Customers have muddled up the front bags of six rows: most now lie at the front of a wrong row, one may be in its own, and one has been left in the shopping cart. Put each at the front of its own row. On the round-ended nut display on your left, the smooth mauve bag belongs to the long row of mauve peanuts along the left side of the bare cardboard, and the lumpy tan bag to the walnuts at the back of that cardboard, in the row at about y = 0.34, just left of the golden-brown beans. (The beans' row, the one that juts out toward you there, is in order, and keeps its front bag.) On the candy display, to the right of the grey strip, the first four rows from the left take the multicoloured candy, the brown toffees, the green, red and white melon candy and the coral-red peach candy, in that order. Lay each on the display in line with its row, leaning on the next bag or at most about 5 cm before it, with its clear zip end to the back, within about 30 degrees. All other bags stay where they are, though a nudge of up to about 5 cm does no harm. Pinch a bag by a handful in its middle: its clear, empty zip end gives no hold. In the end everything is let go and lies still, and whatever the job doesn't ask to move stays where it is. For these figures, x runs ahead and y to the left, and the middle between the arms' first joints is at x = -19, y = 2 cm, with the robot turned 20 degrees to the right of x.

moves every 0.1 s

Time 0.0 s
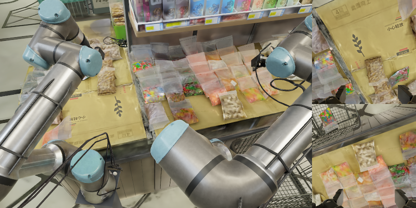C547 R611626417504587550401499511088 L429628433503588547400498510087

L494507510499503501500
L489513520497505503500
L478526538495510505500
L469537554492514507500
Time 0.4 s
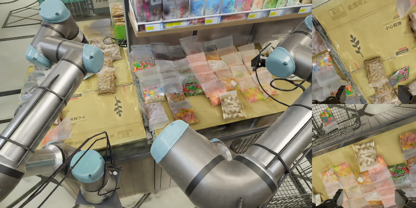C547 R611626417504587550401499511088 L427631437503589545401496514087

L462544566491517508500
L457549574490519509500
L454552578489520509500
L453554580489521509500
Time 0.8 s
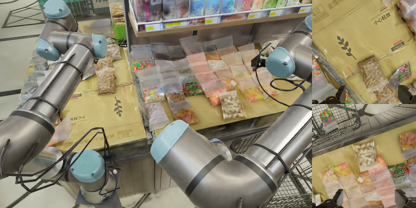C547 R611626417504587550401499511088 L418642454502593537405491529087

L452555581489522508500
L452556581489522508500
L452556581489523507500
L452556581489523507500
